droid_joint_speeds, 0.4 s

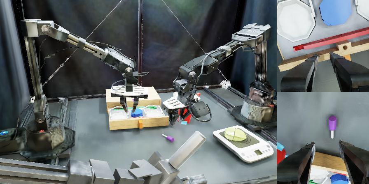R joints 13 20 -1 -8 70 -92, -70 -29 90, 14 3 -99, -32 95 -2, 34. L joints 2 1 29 20 56 -83, 64 130 90, 28 -8 -96, -28 -96 0, 14. Camera -745 287 525, 90 -21 -39, -23 -97 1

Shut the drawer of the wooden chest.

[0.03, 0.13, 0.06, -0.10, -0.20, 0.02, 0.45, -0.66, 0.01, 0.30, 0.77, -0.02, -0.95, 0.76]
